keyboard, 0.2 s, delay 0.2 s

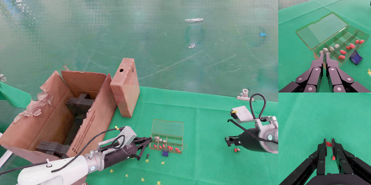R 285 691 311, -10 90 43, 98 1 20, 12. L -41 685 324, 70 52 50, 58 0 -82, 4. Camera 725, -9 75 66, 99 12 0

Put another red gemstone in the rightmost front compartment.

R> a5 r3 x12 L> x1
